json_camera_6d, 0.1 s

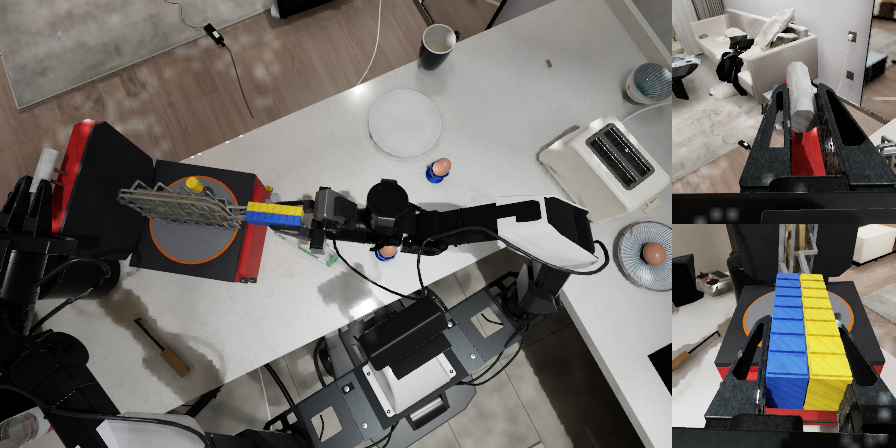R -93 -11 541, -99 -10 6, 12 -95 29, 32. L -382 -49 414, 16 -98 10, 98 17 8, 16. Camera 865, 0 -18 -98
{"right": {"position": [-0.093, -0.011, 0.541], "rotation": [-0.028, -0.292, -0.956, 0.118, -0.951, 0.287], "gripper": 0.032}, "left": {"position": [-0.382, -0.049, 0.414], "rotation": [0.094, -0.090, -0.991, 0.983, 0.167, 0.078], "gripper": 0.016}}

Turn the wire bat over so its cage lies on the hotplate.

{"right": {"position": [-0.097, -0.014, 0.544], "rotation": [0.046, -0.638, -0.769, 0.101, -0.763, 0.639], "gripper": 0.000}, "left": {"position": [-0.384, -0.052, 0.420], "rotation": [0.087, -0.095, -0.992, 0.984, 0.165, 0.070], "gripper": 0.002}}
